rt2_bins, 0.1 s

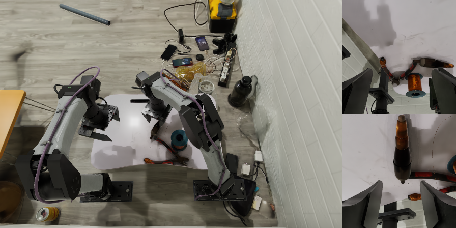R 287 33 67, -1 -1 -100, -46 -89 1, 56. L 221 199 144, 0 1 -100, 97 -26 -1, 87. Camera -82 -45 864, 45 1 -89, -1 -100 -2

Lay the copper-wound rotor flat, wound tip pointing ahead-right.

0 128 128 128 128 128 128 92 128 128 128 128 128 128 1
